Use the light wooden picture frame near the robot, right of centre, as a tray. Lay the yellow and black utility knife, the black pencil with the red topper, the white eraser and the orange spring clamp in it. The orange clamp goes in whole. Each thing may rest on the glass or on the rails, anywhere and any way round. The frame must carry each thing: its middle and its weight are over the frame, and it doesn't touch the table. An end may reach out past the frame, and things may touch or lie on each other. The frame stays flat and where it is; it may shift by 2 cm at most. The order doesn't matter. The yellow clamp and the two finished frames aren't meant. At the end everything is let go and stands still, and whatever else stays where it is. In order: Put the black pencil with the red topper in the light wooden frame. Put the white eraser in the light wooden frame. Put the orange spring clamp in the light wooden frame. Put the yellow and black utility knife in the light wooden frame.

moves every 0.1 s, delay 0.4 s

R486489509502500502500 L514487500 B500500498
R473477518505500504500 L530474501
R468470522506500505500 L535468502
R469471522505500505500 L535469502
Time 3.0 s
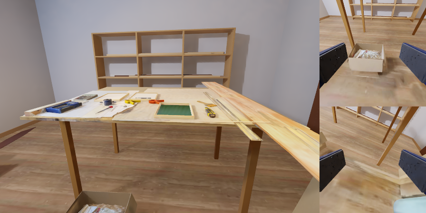C516 R602648331503538593595470509086e610631191 L401645336501535594600500499086e400634194 E500517

R469471522506500505500 L531470501
R468472522506501505500e453512525 L527470500
R468472522505501505500e452497520 L519471498498502503500e420498574
R468471522505500506500 L512472497496502502500e440480571
R478478515504500503500 L504478499498501503500e481478530
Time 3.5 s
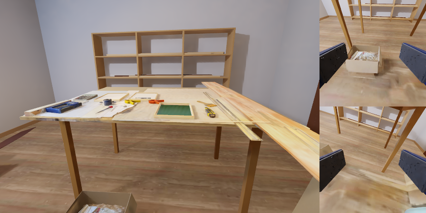C516 R587637340500530595597478507086e598637199 L415633336501536593600498499086e406637202 E500517

R489487509503501501500 L502487499499501501500e492487517
R492491507502501501500 L502493497498501500500
R492491507 L502492498
R492490506501500501500 L502492498498501500500
R492490507502500501500 L502493498e507489494
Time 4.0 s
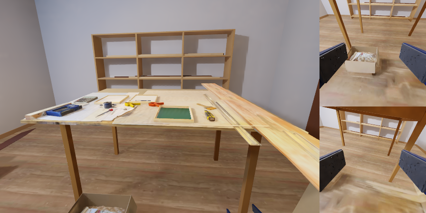C515 R572624354497522598599486506086e581633211 L422620337500540592600498501086e379634231 E500517

R493492506 L502493498498501500500e509492493
R493492506501500501500 L503494497
R492490506502500501500 L503493497498501501500e507492497
R492491506e490486502 L502493498e511491491
R492491506501500501500e490485503 L502493497498500500500
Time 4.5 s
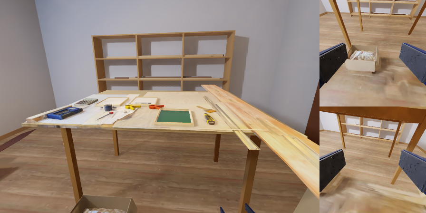C517 R569627361496519598599489506086e579634216 L424623338499543590600499501086e380634234 E500517

R492491507502500502500 L502492498e512489488
R491490507 L502491497498501500500e516490483
R493492506501500500500e495489504 L502494498e497488501
R493491506502500501500 L502494497498501500500e494487506
R493491506 L502493498
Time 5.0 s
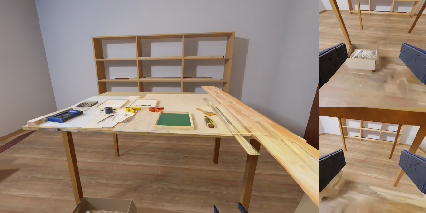C516 R563631367496516599600493505086e572636220 L423628342500545589600499500086e377637240 E500517

R492490506501501501500 L502492497498501501500
R491491507502501501500 L502493497
R491491507 L503492497498501500500e507489492
R492491507502500501500 L502493497e508489490
R494491506 L502494498
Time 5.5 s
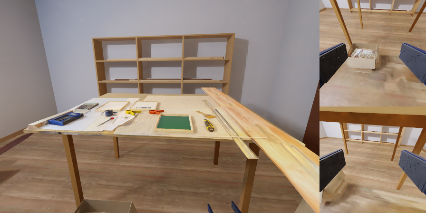C516 R559633368496514599600496505086e571636220 L423630338500548588600499501086e379637237 E500517

R488485508503500502500 L503488497498500501500e515491497
R491487506 L502489496497501501500
R489482507503500502500 L502484494496501499500
R493477503496500501500 L502481493496499501500
R498483500495500500500 L502484494496502500500e492470501
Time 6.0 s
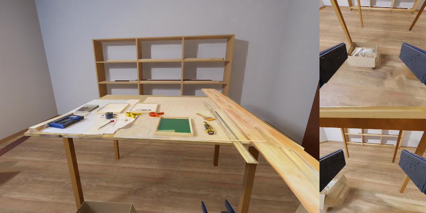C516 R552635371495510599600498505086e567636223 L422633337499550587600500501086e378638236 E500517

R502483497492500499500 L502483494495503499500e489469502
R507480491488499498500 L502480493496500502500
R508483493493500499500 L502484494496501499500e490469501
R509485492492500498500 L502485493496501499500e489469501
R506489494494499498500 L501487495497503501500e492471493
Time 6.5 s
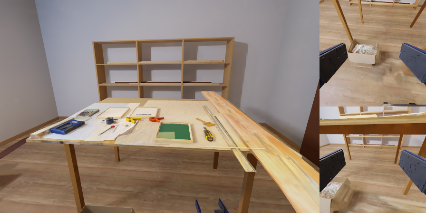C515 R546636372494514599600501505086e561634224 L421636334499555583600500502086e379638234 E500517

R509482492493500499472 L502483494496502499460e495473500
R512479486488499498472 L502480492496500502460
R509483491492500499488 L502484494497501500463
R509484492492500498500 L502484494497501499477
R507489493494500498500 L501488494497502500490e489474500
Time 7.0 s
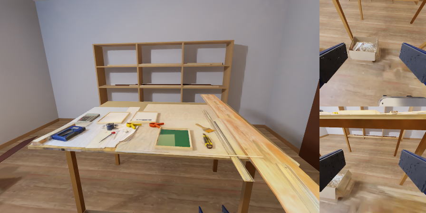C516 R549641366494531595600501506071e555630222 L419640331499561579600500501065e378636233 E500517

R509483492493500499500 L502483494496502499500
R512479487488499498500 L500481494496499502500
R509482492492500498500 L499483496497502500500
R509483491492500499500 L498483496497501499500
R507490493494499499500 L497487496497502501500
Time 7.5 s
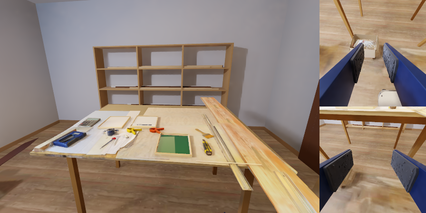C516 R553647360493545589600501507060e552630222 L421646326499566575600500501029e377637232 E500517

R509483492493500498500 L492486502493501502500
R507490493494500498500 L491488501493503500500
R510482492493500499500 L488482505491504501500e445433553
R507489492493499499500 L490488499492505502500
R509482492492500499500 L483480504492504501500
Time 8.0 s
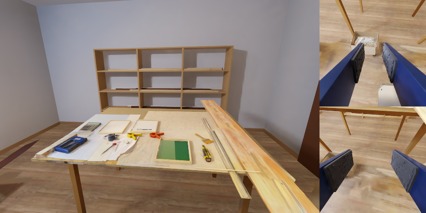C515 R560647361492556583600501509060e555628230 L422648328498571571600500502028e375632239 E500517

R512478486488499498500 L475478504486504501500
R515471486487500498500 L466471511485505503500
R515473485487500498500 L469473508484505502500e469421523
R514474485487499498500 L468474509485504502500
R514473485487499498500 L469474509485503502500
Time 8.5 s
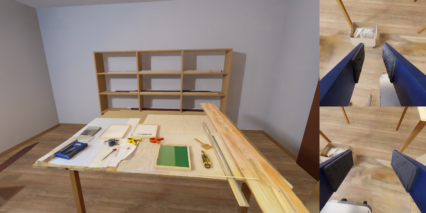C516 R560656354492568573599501510060e549631233 L412656327502582558600500497028e348615258 E500517

R514473486487500499500 L470473509485503501500
R513473485487500499500 L471473509485504500500
R514473485487500499500e511484555 L470473509485503501500
R514473485487500498500e517484554 L471473509485503501500
R510484492492501498500 L485484505491502500500
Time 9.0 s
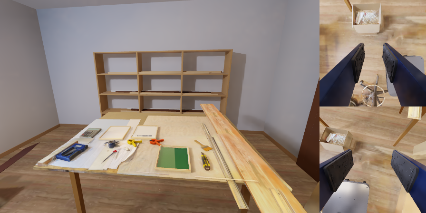C515 R568645345494585552599500511060e543626259 L394645335502596529599502487028e334579275 E500517

R504494499 L498495502
R502500499 L502501499
R502500499
R502500499
R502500500
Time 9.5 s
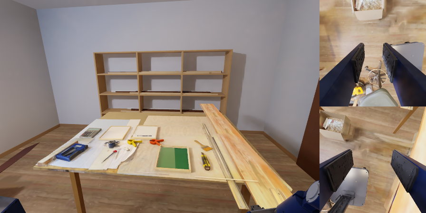C515 R573635339496593538599500511060e546619279 L383635339502599511599500483028e334570279 E500519

hold
hold
E500645
E500645
E500603
E500533
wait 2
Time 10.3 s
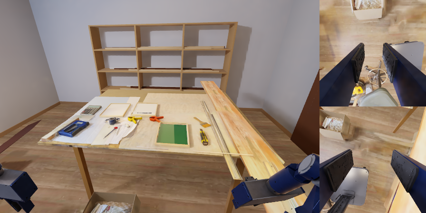C525 R569634337495593537599500513060e544618276 L380635333501599511599500485028e332569273 E500527

B505500499
B510500498
B515500497
B518500497
B519500497
B519501496
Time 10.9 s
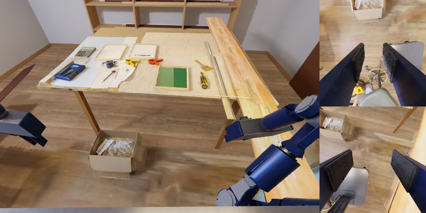C545 R573630337495593537599500514060e548614276 L383630331501599510599500486028e336564271 E500546

B519501496
B520501496
B520501496
B520501497
B520501497
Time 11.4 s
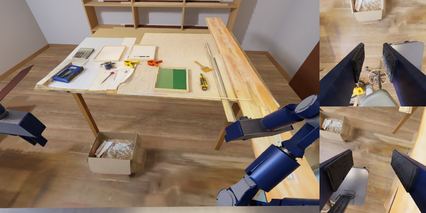C544 R570628335496593537599500513060e545612275 L381628331501599510599500485028e333562271 E500546

B519501496
B519501496
B519501496
B520501496
B520501496
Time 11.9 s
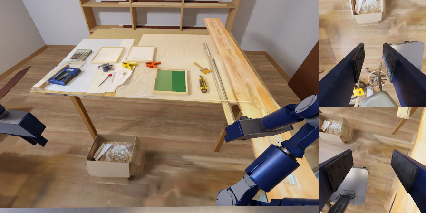C545 R571628335495593537599500513060e545612274 L381628331501599510599500485028e334563271 E500546

B520502497
B520502497
B520502497
B519501496
B519501496
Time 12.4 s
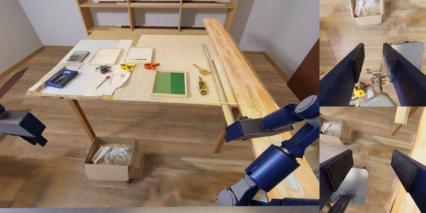C545 R573629336496593537599500512060e546613275 L383630333502599510599500484028e335564273 E500546

B519501496
B519501496
B520501496
B520501497
B520501497
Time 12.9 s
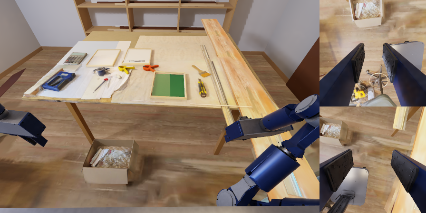C545 R571630332496593538599500511060e545614272 L382630330502599510599500484028e333565271 E500546

B520501496
B520501496
B520501496
B519501496
B519501497
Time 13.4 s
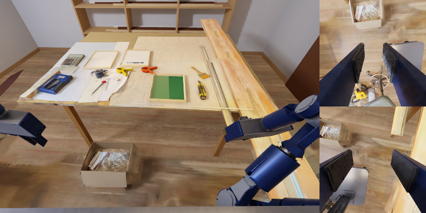C545 R572627340496593537599500512060e546611280 L382628337502599510599500485028e334562277 E500546

B519501497
B519500497
B520500496
B520500496
B520500496
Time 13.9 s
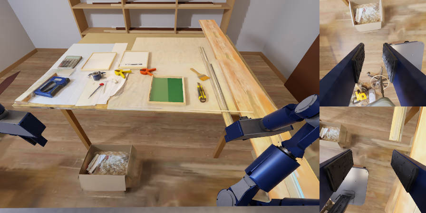C545 R570629332496593538599500511060e544613272 L381630331502599510599500484028e332564272 E500546

B520500496
B520500496
B520500496
B520500497
B519500497
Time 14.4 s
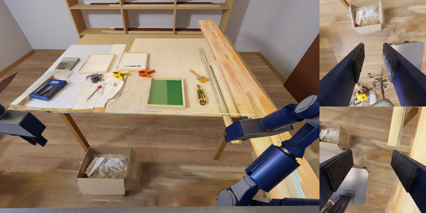C544 R571627336495593537599500513060e546611275 L382627331501599510599500486028e334562271 E500546

B519500497
B519500496
B519500496
B520500496
B520500496
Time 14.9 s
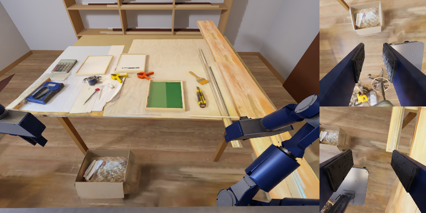C544 R573628338495593537599500513060e548612277 L384629333501599510599500486028e336563273 E500546

B520499497
B520499496
B520499496
B520500496
B520500496
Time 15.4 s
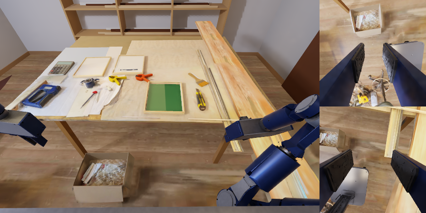C545 R571627334495593537599500513060e546611273 L382627329501599510599500486028e334562269 E500546

B520500497
B520500497
B519500496
B519500496
B519500496
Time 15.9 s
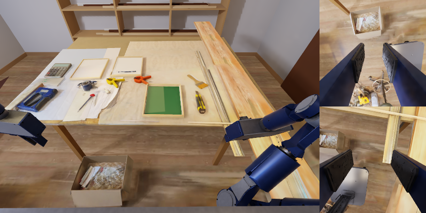C545 R573626333496593537599500512060e547610273 L383626331502599510599500484028e335561271 E500546

B520500496
B520500497
B520499497
B520499497
B520499496
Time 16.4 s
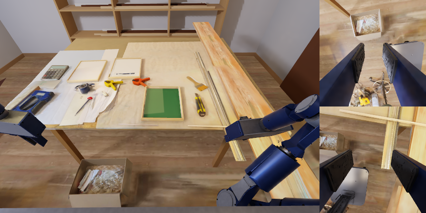C545 R573629336496593537599500513060e547613275 L384629332501599510599500485028e336564272 E500546

B520500496
B520500496
B519500496
B519500496
B519500497
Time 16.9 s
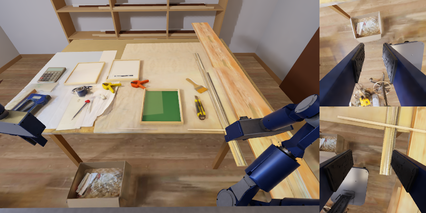C544 R570627338495593537599500513060e545611277 L381627333501599510599500486028e333562273 E500546

B520500497
B520500496
B520500496
B520500496
B520500496
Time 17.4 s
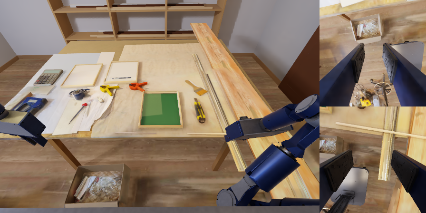C544 R573628337495593537599500513060e548612276 L384628332501599510599500485028e336563272 E500546

B520500496
B520499497
B519499497
B519499497
B519500496
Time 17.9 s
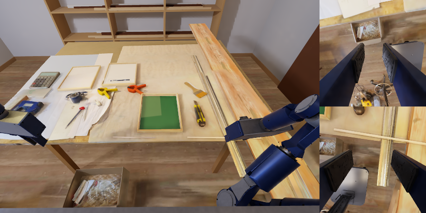C545 R574631339496593537599500512060e548615279 L385631336502599510599500485028e337566277 E500546

B520500496
B520500496
B520500496
B520500496
B520500496
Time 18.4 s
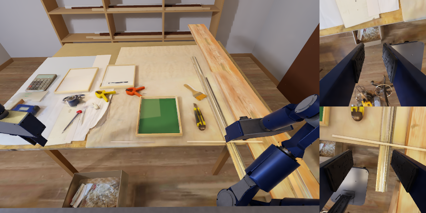C545 R570633334496593537599500512060e545617274 L381633331501599510599500485028e333568271 E500546

B520500497
B520500497
B519500497
B519500496
B519500496
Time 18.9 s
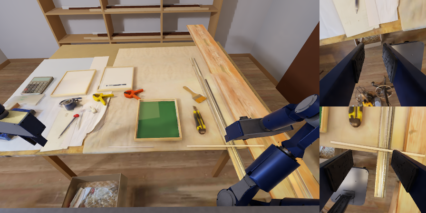C545 R572627336496593537599500513060e547611275 L383627332501599510599500485028e335562272 E500546

B520500496
B520499496
B520499496
B520499496
B520500497
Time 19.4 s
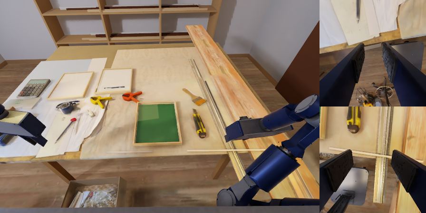C545 R572628335496593537599500512060e546612274 L383628331501599510599500485028e335563271 E500546

B520500497
B520500496
B519500496
B519500496
B519500496
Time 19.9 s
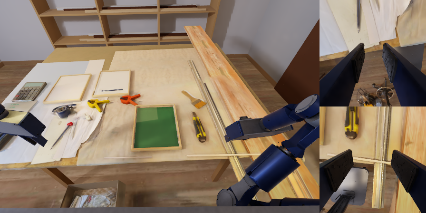C545 R570629334496593537599500512060e544613273 L380629330501599510599500485028e332564271 E500546

B520500496
B520500497
B520500497
B520500496
B520500496
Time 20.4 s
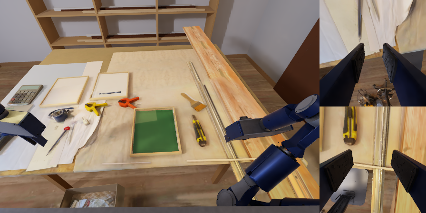C544 R570627335496593537599500512060e545611275 L381628332501599510599500485028e333562272 E500546

B520500496
B520500496
B519500497
B519500497
B519500497
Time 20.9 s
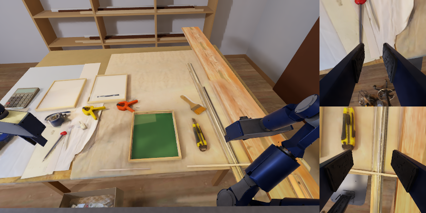C545 R575625335495593537599500513060e550609274 L386625330501599510599500486028e338560269 E500546

B520500496
B520499496
B520499496
B520500496
B520500496
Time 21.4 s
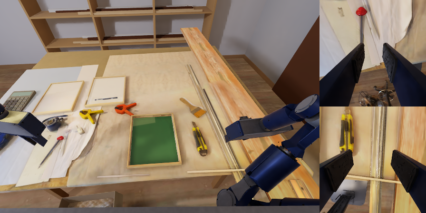C545 R569631332496593537599500512060e543615271 L379631328501599510599500485028e331566269 E500546

B520500497
B515500498
B510500499
hold
hold
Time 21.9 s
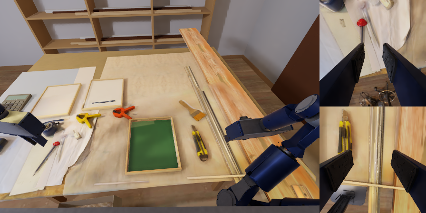C545 R571625337496593537599500512060e545609276 L381626334502599510599500485028e333560274 E500546

hold
hold
L500502502501501500500e500504500
L500510506501502499500e502516500
L499521509502503499500e505531499
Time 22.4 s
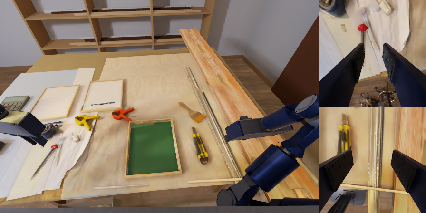C545 R572630333495593537599500513060e547614272 L383630328501599510599500485028e335566268 E500546

L497531509502502499500e507542495
L492537504e509549488
L486540498501499499500e510550481
L482539492500498500500e509544476
L482534488499497501500e508534478
L487521491e506521485
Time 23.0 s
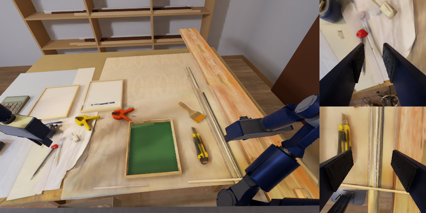C545 R572630333495593537599500513060e547614272 L382639332503599514598499482028e337578266 E500546

L495509495e502508494
L499502499
hold
hold
hold
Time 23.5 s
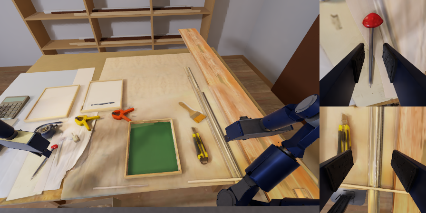C545 R572630333495593537599500513060e547614272 L374654329502599514599500485028e341596257 E500546

L500502500
L500504500
L499505500
L499504500
L500504501
L500504501499501500500
L500505500
L500503501
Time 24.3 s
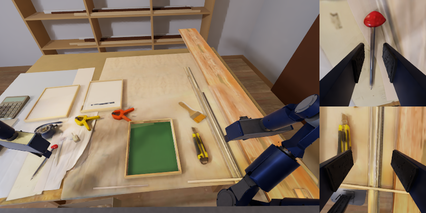C545 R572630333495593537599500513060e547614272 L374656329502599514599500485028e341597256 E500546

L500503500
L500504500
L500505500
L500504500
L500504500
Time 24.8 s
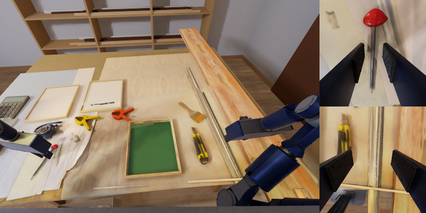C545 R572630333495593537599500513060e547614272 L374658329502599513599500484028e342597257 E500546

L500505500
L500505500
L500500500
L500500500
L500501499
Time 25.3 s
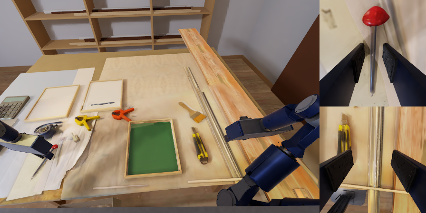C545 R572630333495593537599500513060e547614272 L373660329502599514599500484028e342598256 E500546

L500499499
L500499499
L500498499
L500498500
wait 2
L500499499
hold
L500499500500500500477
L500499500500500500477
L500500500500500500493
hold
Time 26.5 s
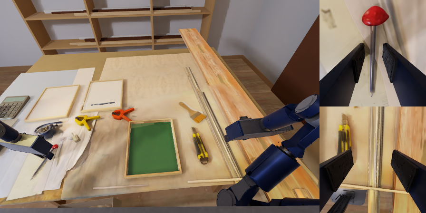C545 R572630333495593537599500513060e547614272 L374660329503599514599500484028e342598256 E500546

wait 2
L500496500
L499492500
L499482500
L500474500
L516472503500498500500
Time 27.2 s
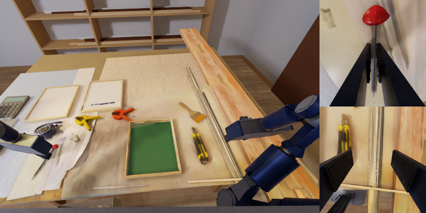C545 R572630333495593537599500513060e547614272 L374660329503599513599500484007e342598256 E500546

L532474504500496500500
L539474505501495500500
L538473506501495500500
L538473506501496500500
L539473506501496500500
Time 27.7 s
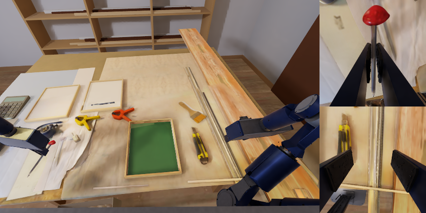C545 R572630333495593537599500513060e547614272 L380648329502599513599500487006e344595263 E500546

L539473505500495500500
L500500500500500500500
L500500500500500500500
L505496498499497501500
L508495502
